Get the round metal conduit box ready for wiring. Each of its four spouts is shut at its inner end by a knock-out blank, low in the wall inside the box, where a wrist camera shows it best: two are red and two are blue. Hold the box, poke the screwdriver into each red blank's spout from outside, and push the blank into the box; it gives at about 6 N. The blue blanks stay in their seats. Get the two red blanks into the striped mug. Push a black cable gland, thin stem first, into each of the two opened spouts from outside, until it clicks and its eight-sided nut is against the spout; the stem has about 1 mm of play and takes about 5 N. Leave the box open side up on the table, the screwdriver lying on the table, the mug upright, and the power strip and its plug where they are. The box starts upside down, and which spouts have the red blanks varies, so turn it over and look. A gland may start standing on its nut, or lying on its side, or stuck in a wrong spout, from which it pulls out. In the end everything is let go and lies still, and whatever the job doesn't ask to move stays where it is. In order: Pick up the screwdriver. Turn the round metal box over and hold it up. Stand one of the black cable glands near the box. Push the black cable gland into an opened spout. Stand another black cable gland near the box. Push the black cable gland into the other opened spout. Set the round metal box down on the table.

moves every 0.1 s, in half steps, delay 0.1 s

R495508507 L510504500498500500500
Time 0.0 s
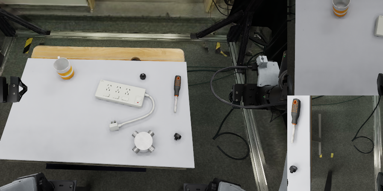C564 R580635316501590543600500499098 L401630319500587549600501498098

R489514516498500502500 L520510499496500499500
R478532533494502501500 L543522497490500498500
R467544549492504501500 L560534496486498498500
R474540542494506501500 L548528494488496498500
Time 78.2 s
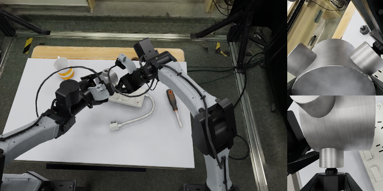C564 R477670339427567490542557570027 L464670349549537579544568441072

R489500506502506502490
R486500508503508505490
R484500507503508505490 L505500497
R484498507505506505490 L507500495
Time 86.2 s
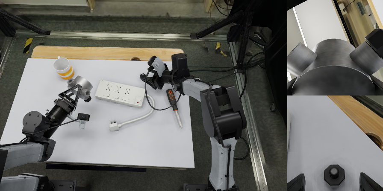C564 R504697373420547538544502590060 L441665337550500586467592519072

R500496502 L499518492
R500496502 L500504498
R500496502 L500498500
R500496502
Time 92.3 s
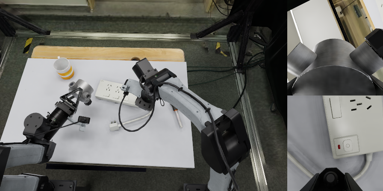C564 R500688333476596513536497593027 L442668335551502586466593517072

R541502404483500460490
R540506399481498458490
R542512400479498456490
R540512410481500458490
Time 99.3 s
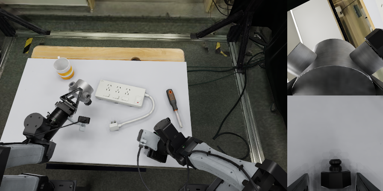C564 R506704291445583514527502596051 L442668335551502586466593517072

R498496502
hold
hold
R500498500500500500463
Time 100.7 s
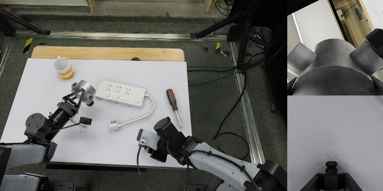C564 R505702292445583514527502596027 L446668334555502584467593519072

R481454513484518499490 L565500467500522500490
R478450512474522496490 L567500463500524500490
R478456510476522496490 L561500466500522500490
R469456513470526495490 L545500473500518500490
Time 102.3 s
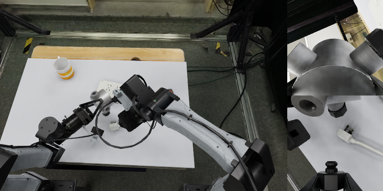C564 R483668306450587501566537566027 L462668325571502570472593525072

R484490497469524491490
R482492499473520491490
R484494499477516492490
R486500500481514493490
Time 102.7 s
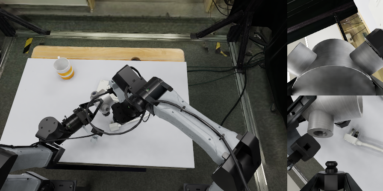C564 R479664308451587497572543554027 L462668325571502570472593525072

R488502500483512493490
R488506500485510493490
R486506502487508494490
R488506500489506494490
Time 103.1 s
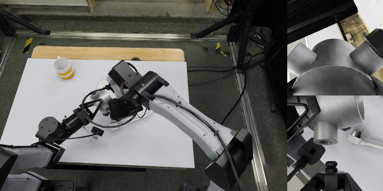C564 R477662309452587494575545549027 L462668325571502570472593525072

R490508500491506494490
R490510500493504495490
R492512501493504495490
R492514499495502495490
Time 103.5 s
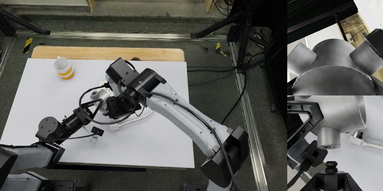C564 R475661310452588494576545547027 L462668325571502570472593525072

R496514497495502495490
R496512497495502495490
R496512497495502495490
R496512497495502495490
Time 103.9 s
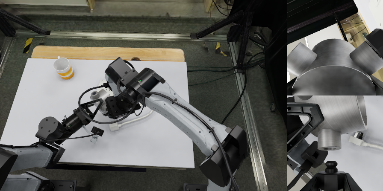C564 R475661310452588493576545546027 L462668325571502570472593525072

R496512497
R500508498
hold
hold
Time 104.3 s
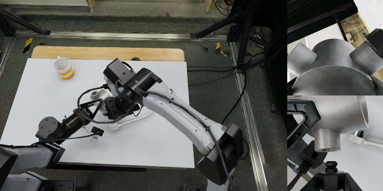C564 R474663310454588491578545545027 L462668325571502570472593525072

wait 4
R499500504500498502490
R497498506
R494498509499494504490
R492498509499490504490
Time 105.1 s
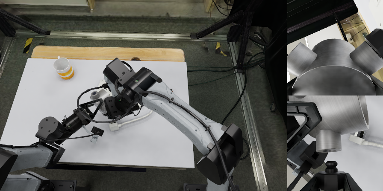C564 R474663310454588492577545545027 L462668325571502570472593525072

R495500507499490504490
R497500506499490504490
R502502502499492504490
R502500502500494502490
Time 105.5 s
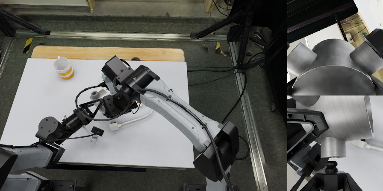C564 R473663311453588490575546547027 L462668325571502570472593525072

hold
hold
hold
hold
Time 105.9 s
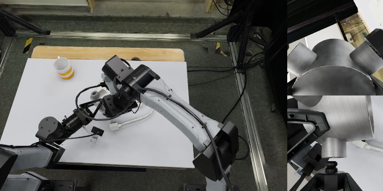C564 R473662311453587489574546548027 L462668325571502570472593525072

hold
hold
hold
hold
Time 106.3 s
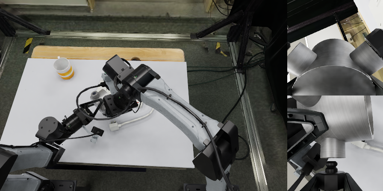C564 R473663311452587489574547549027 L462668325571502570472593525072

L502500498
L505500497
L509500495500502500490
L514500492
L512500492500504500490
L509500493
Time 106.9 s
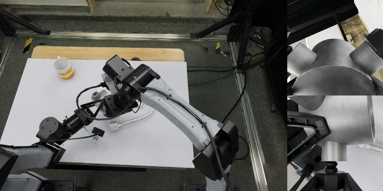C564 R473663311453587488574547549027 L463668324572502569472593526072

R497500504 L507500495
R495502505 L507500495
R492504509502502500490 L507500495
R492506513 L507500495
R489508516502504500490 L507498495
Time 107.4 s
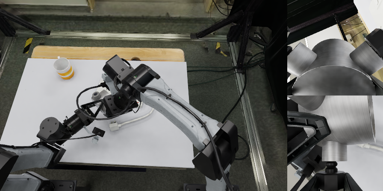C564 R473663311453587488574546548027 L463669325572503570472593525072

R487510518 L507496493
R486508520504506501490 L507494493
R486508520504506503490 L507492493502506498490
R486506520506506503490 L507490493504506499490
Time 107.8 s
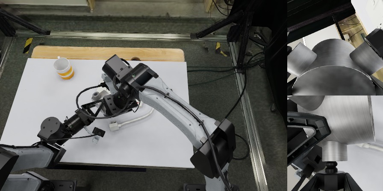C564 R473664311454588487575546548027 L463670325571504570471593523072

R484504520506504503490 L507490493504506499490
R484504520506504503490 L507490493504506499490
R486504520506504503490 L507490493504506499490
R484504520508504503490 L507490493504506499490
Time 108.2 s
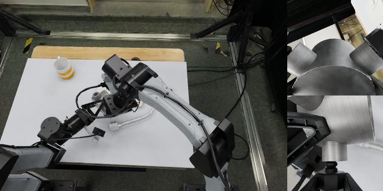C564 R473664311455588486575546547027 L463670325571504570471593523072

R486506520508504503490 L507490493504504499490
R486504520508504503490 L505490493504504499490
R485504518507502505490 L505490493504504499490
R485504518507502505490 L505490495504504499490
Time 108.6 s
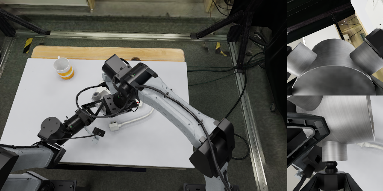C564 R473664311455588486576546546027 L463670325571505570471593523072

R485504518507500505490 L505490495504504499490
R485504518507500505490 L505490495504504499490
R485504518507500505490 L505490495504504499490
R485504518507500505490 L505490495
R485504518507500505490 L505490495
R489502514509500506490 L505490495
R492500511509500506490 L505490495
R499496504507500505490 L505490495
R507492497507500505490 L505490495504504499490
R507488495509500506490 L505486495505504497490
